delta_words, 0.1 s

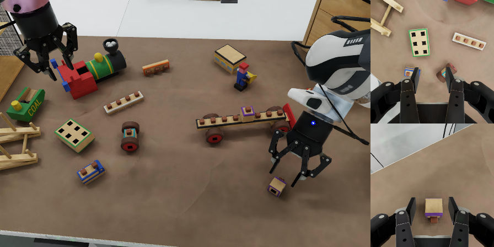R 212 638 326, -45 71 -54, -77 0 64, 53. L -311 452 517, 0 100 0, 67 1 74, 45. Camera 703, -3 79 61, 100 4 0

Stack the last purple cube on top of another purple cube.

R down 2 away 2 tipaway 0 open 1 L right 0 close 1
